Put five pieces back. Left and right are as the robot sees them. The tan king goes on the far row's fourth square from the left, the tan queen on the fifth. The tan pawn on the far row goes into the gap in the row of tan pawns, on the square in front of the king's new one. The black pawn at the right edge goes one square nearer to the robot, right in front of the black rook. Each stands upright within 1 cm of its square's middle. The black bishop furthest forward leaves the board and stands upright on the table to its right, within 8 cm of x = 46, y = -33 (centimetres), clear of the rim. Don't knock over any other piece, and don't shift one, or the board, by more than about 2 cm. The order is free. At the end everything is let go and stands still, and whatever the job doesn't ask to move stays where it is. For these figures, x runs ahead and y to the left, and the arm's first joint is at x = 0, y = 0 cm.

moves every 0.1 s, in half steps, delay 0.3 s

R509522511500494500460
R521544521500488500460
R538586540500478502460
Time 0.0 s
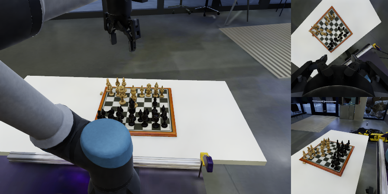C536 R481574419501600500573499432085

R547610551498472502466
R557632559498466502481
R559636559498464502492
R559640559498464502500
R559640559498464502500
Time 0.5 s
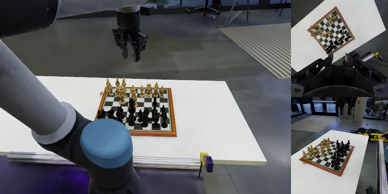C536 R488589427501600501582499443040

R557640559498464502500
R559640557498464502500
R553630553498466502500
R550622549498470502500
R534588534498478502500
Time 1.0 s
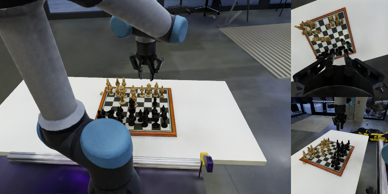C536 R502619442501600501595499469036

R523562521498486502500
R508526506498494502500
R502514500
R500504498
R500504498
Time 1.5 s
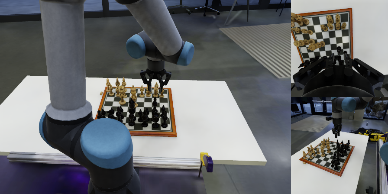C536 R510639451500600500599500487036

R498504498
R498504498
R498504498
R498504498
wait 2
R498522498
R498544498
R496568498
R496576500
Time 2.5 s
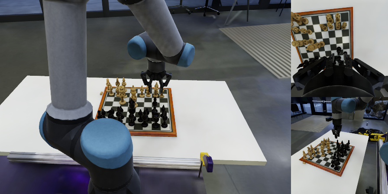C536 R511640451500600500599500488036

R496566500
R498552500
R498532500
R498526500
R498514500
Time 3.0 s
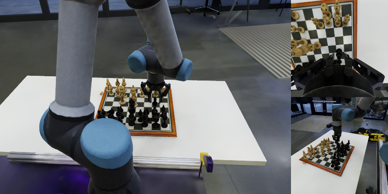C536 R510654451500600500599500488036

R498512500
R498506500
R498504500
hold
hold
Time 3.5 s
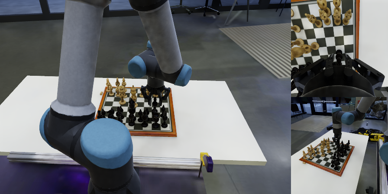C536 R510659451500600500599500488036

R498500500500500500464
R500498500500500500464
R500496500500500500465
R500494500500500500477
R502468502500500498477
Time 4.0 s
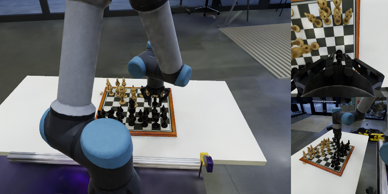C536 R510659451500600500599500488029

R504444502502500498477
R526408503
R546392502
R590412505
R616446502
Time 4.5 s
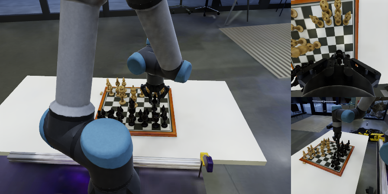C536 R510653450499600499599500488023

R642498501
R642528499
R630552501
R616554500
R582542500
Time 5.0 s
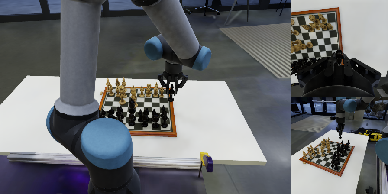C536 R532643450500600500599500488023

R558528501
R526510503
R516502503
R506496502
R506496502
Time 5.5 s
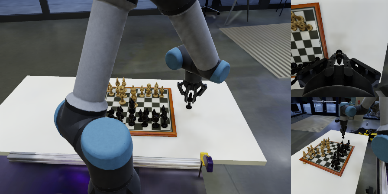C536 R551653450500600500599500488023

R504498500
hold
hold
hold
hold
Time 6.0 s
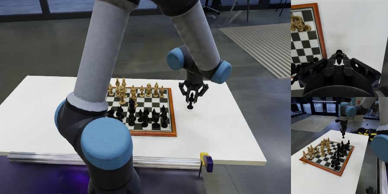C536 R552653450500600500599500488023

R500520500
R500540500
R500548500
R498540498
R498526498
R496520496
R496512498
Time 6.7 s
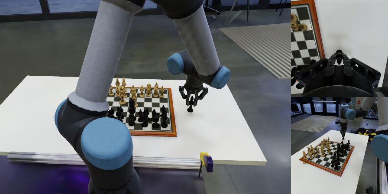C536 R553658450500600501599500488023

R496508498
R496504498498500502514
R498504498498500502513
R498504498498500502513
R498504498500500500508
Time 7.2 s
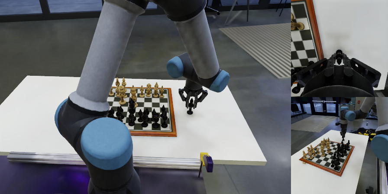C536 R553661450500600501599500488023

hold
hold
hold
hold
R500478500
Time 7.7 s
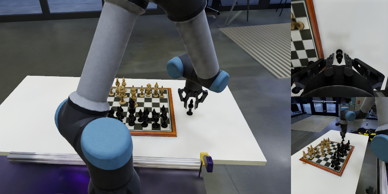C536 R553662450500600500599500488036

R500454500
R498414500
R496388502
R464392494
R433414486
R393458476502500498493
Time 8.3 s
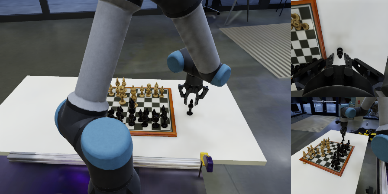C536 R552653449499600499599501488036

R375482473502500498493
R375508473500500498493
R391512476
R429516484
R456514492
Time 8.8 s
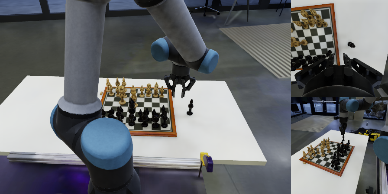C536 R532642445499600499599501488029

R484506499
R492502500
hold
hold
R498522500
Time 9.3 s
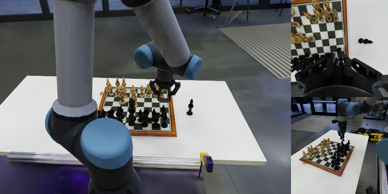C536 R520645442500600499599500488029

R498544500
R498560498
R500558498
R500546498
R500534498
R498522498
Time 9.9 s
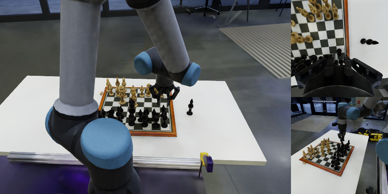C536 R519653442500600500599500488029

R498518498
R500510498
R500506498
R500504498
R500504498
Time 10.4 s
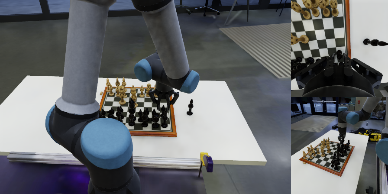C536 R519658442500600500599500488029

R500504498
hold
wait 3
R500500500500500500471
R500498500500500500471
R500498500500500500472
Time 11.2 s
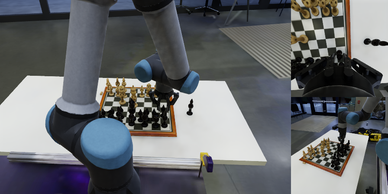C536 R519659442500600500599500488029

R500490498500500500481
R500470498502500500481
R502448494502500500481
R505454476
R510472458
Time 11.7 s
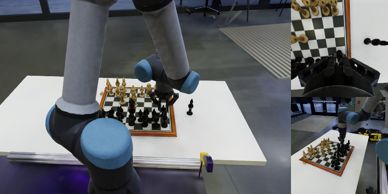C536 R519658441500600499599500488019

R510496458
R510506470
R505506488
R502500496
hold
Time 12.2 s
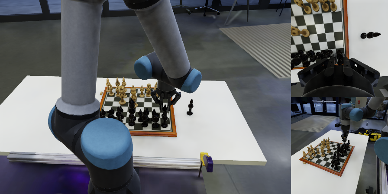C536 R521653435499600500599501488019

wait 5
R502506502
R502516504
R502522502
R500522500
R498516500
R498514498
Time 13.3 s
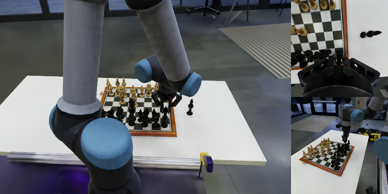C536 R521655434500600500599500488019

R498510498
R498510498
R498508498498498502514
R498510498498498502510
R498508498498500500510
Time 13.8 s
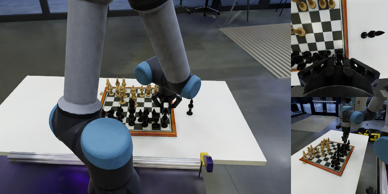C536 R522657434500600501599500488019

R498508498
R498506498
R498508496
R498506498
hold
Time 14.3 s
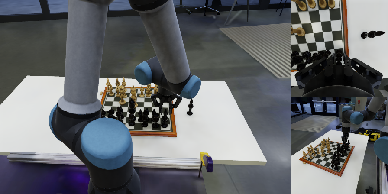C536 R522657434501600500599499488029

hold
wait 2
R500476508500496500500
R499450514500494500500
R493428560502480500500
R489426600502468500500
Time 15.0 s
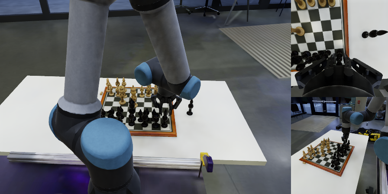C536 R521658434500600500599500488029

R485442639502452500500
R482462647500448500500
R480484655500446500500
R480494657500446500500
R480504645500450500500
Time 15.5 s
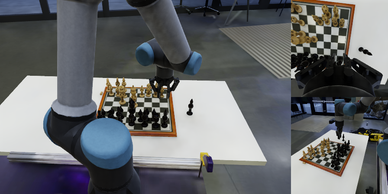C536 R519645452500600500599500510029

R483506633500454500500
R487506593500468500500
R491504564500478500500
R495502526500490500500
R497500512
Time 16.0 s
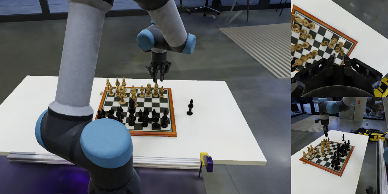C536 R515645485500600500588500547029

hold
hold
R498524502
R498548502
R496562500500496500500
R498558498
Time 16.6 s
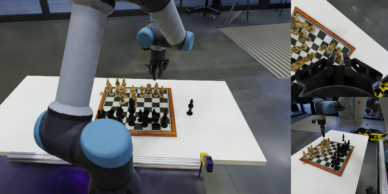C536 R514646491500600500585500553029

R498544498500494500500
R498534498500494500500
R498520498500494500500
R498516498
R498510498
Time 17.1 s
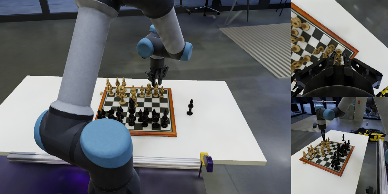C536 R514657491500600500583500556029

R498506498
R498504498
hold
hold
hold
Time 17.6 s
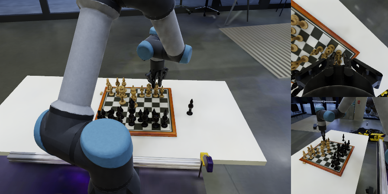C536 R514659491500600500582500557029

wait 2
R498500500500498500471
R498498498500498500471
R498496498500500500472
R500490498500500500481
R500468500500500500481
R500444500500500500481
R496404502
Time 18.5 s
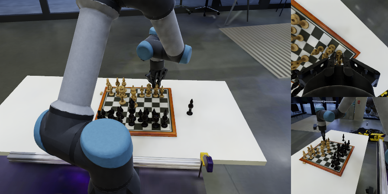C536 R514659490500600500582500558019

R494378502502498500490
R458378496502484498490
R426396490504472498490
R385436482504460498490
R371462477504456500490
